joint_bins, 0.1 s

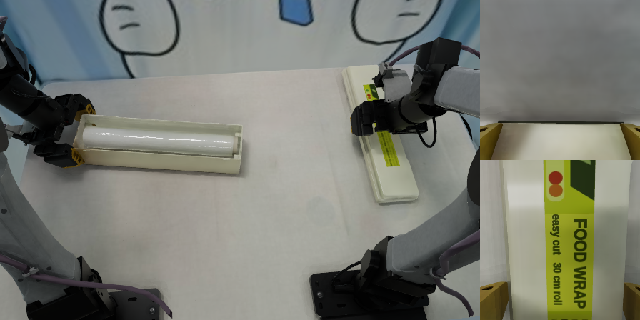R joints -21 96 51 -25 -6 -20, 327 -334 33, 36 -1 -93, 0 -100 1, 79. L joints 19 120 81 -63 20 -60, 334 288 18, -8 -38 -92, 99 -16 -2, 80. Camera -38 27 637, 44 -8 -89, -9 -99 4

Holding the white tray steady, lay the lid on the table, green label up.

128 127 128 128 128 128 186 128 128 128 128 128 128 205
